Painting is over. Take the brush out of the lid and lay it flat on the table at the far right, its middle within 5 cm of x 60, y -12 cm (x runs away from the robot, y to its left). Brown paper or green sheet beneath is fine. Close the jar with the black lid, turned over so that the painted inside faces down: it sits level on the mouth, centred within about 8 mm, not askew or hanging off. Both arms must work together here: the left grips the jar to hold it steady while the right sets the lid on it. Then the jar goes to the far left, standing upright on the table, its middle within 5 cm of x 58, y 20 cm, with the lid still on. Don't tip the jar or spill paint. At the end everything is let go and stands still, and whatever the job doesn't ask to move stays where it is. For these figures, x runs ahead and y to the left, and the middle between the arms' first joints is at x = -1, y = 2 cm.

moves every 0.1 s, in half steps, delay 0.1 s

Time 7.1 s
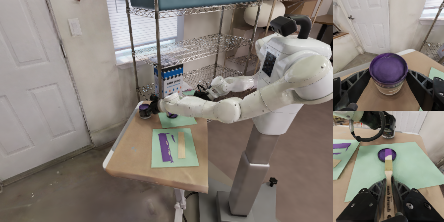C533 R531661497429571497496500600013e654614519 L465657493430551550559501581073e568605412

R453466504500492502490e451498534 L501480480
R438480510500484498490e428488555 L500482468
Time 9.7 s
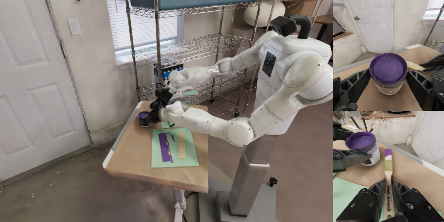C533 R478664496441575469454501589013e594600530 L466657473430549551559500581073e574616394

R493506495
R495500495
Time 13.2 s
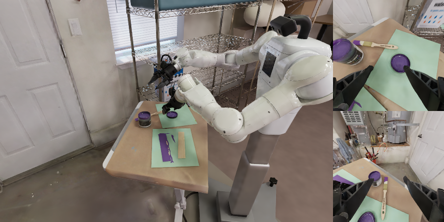C533 R478617502426551456449500586084e605591543 L506652484468585541580501560084e558601386

R499474504 L515506528497506496500
R498480504498500504500 L513506524e480470516
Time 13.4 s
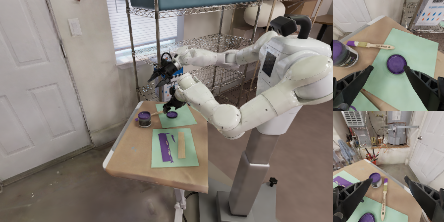C533 R478615502426550456449500586085e605591543 L507653486470586540581501559084e557599388

R498482504 L511504522498504498500e476464511
R499486504 L506502513496504499500
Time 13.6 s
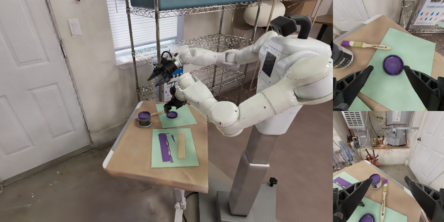C533 R477613502425549455449500586084e605590543 L508654488471587540581501558084e555597390

R500486502498500502500 L508502517498504498500
R500484502 L510502519
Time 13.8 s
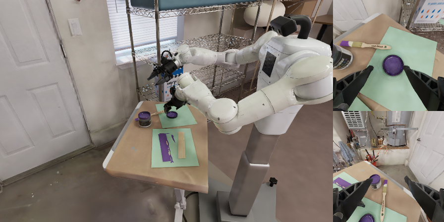C533 R477612503425549455449500586084e605590544 L509654489472588539582500557084e554596391

R500486502498500504500 L510502517498504498500e482466514
R500490502 L508500513e479460509
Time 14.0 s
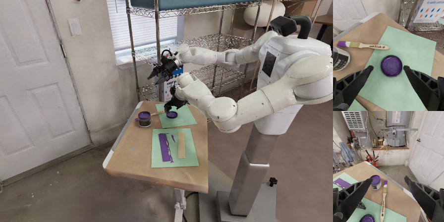C533 R477610503424547455449500586085e605590544 L510655491474588539582499557084e553593392

L499496506
L503498504
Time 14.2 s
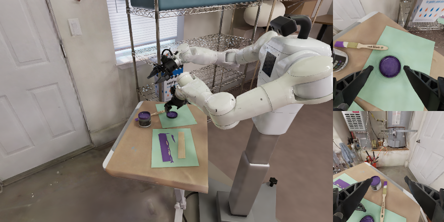C533 R477610503424547455449500586085e605590544 L509655491473588538582500557084e552591392

L505496507
L505494507
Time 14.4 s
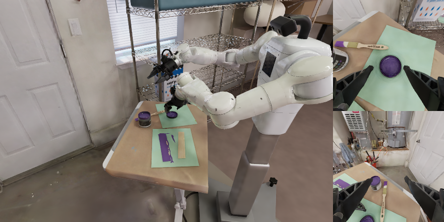C533 R477610503424547455449500586085e605590544 L509655491474589538582500557084e552590393

L503494506
L503496506
L503498504
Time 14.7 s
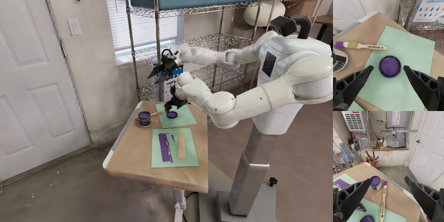C533 R477610503424547455449500586085e605590544 L509655491474588539583500556084e552590393

hold
hold
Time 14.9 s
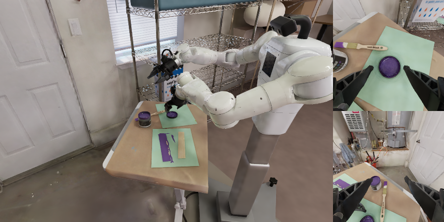C533 R477610503424547455449500586085e605590544 L510654492474588539583500556084e552590393

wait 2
L495514509
L492526517
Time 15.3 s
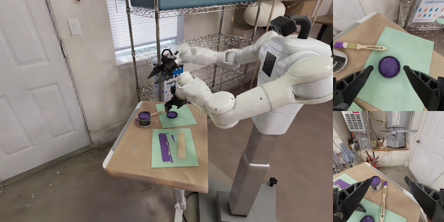C533 R477610503424547455449500586085e605590544 L510655493474588540583499556084e552590394

L490530513
L491520507e492478517
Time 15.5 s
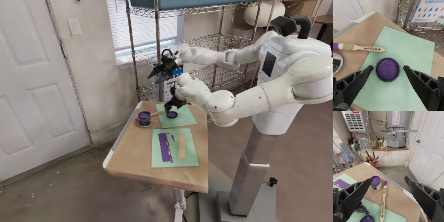C533 R477610503424547455449500586085e605590544 L509658495474588540583499556084e552590396

L494518501e491474511
L493516495
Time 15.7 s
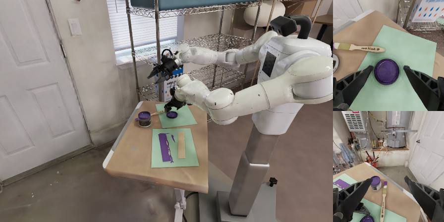C533 R477610503424547455449500586085e605590544 L509659495474588540583499556084e551588397

L497520494
L498518498
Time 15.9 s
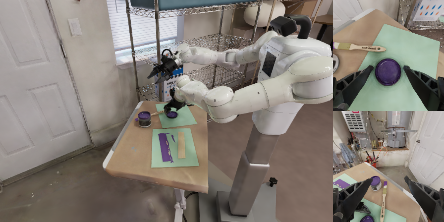C533 R477610503424547455449500586085e605590544 L509661495474588539583500556084e551588398

L498518498
L498516498e495488507
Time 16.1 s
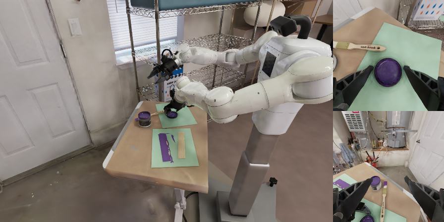C533 R477610503424547455449500586085e605590544 L509663495474588539583500556084e551587398

L498512498e493482507
L495506495498500502471
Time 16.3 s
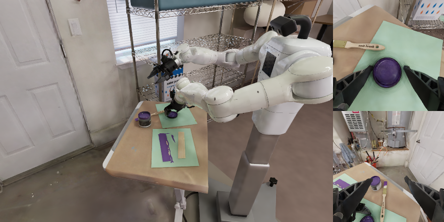C533 R477610503424547455449500586085e605590544 L509664495474588540583499556084e551586398

L496502498498500502471
L498500500500500500482
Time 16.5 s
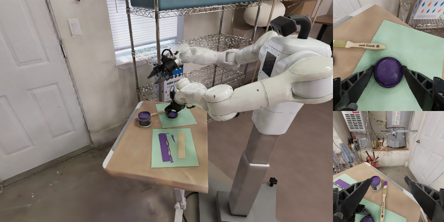C533 R477610503424547455449500586085e605590544 L509664495474588539583500556071e550586399

L498500500500500500485
L496500498500498500485
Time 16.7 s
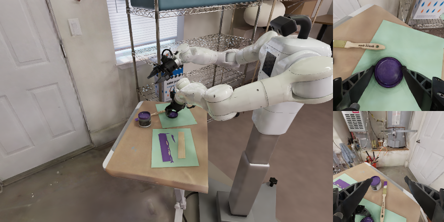C533 R477610503424547455449500586085e605590544 L509664495474588539583500556071e550586399

L496500498500498500485
hold
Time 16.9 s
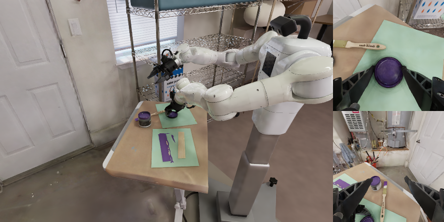C533 R477610503424547455449500586085e605590544 L508664495474588539583500556071e550586399

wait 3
R503500494485504494500 L501472496504500501490
R507500489469508490500 L499444494508500501490
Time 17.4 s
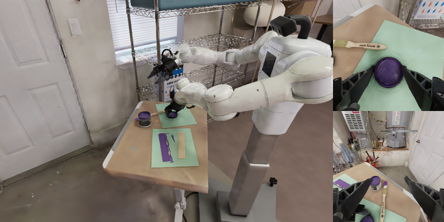C533 R477610502424546453450504586085e606591543 L508663494474588540582499557071e550585397

R507504489465508488500 L496438485522502503490
R507506489465508488500 L497450479534502504490
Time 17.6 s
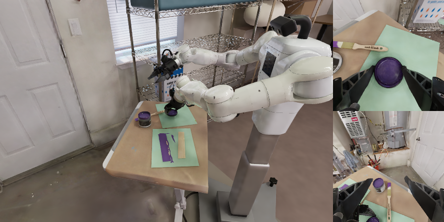C533 R478610501425543450453518586085e606593542 L508656494473585546583496556071e549585390

R507502489463510489500 L496464467536502503490
R507504489463510487500 L504462472538504503490
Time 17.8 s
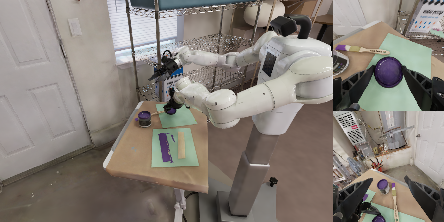C533 R479610500424539447457531585085e607596541 L506652490472577557583489555071e549585381

R510504487465508488500 L500462470538502503490
R510502485465508488500 L500464470536502503490
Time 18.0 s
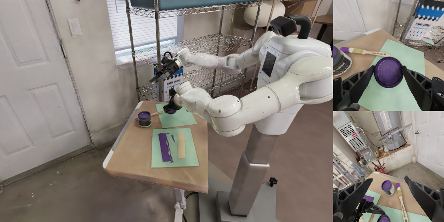C533 R480610498424535445461544581085e608599539 L506648487471568567583483553071e550586372

R512506481466506486500 L502462472538502503490
R513504475466504486500 L500462470538502503490
